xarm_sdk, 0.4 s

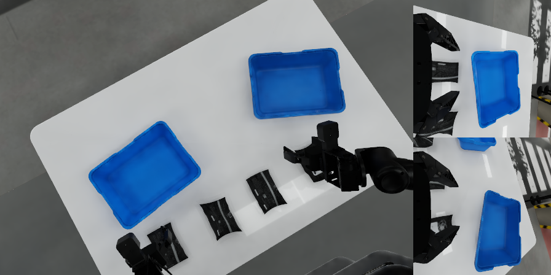R 349 -213 119, 54 6 -84, -17 -97 -18, 99. L 325 343 113, 46 -4 -88, 2 -100 6, 100. Camera 365 109 1167, 13 -7 -99, -48 -87 0
right.set_servo_cartesian([348.6, -212.8, 118.8, -168.0, -30.8, -16.0])
right.set_gripper_position(848)
left.set_servo_cartesian([325.3, 342.9, 112.7, 176.2, -27.5, 2.8])
left.set_gripper_position(850)

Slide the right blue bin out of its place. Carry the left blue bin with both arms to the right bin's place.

right.set_servo_cartesian([362.2, -265.4, 117.2, -165.6, -31.1, -20.5])
right.set_gripper_position(849)
left.set_servo_cartesian([347.8, 358.3, 115.4, 172.1, -28.8, 6.7])
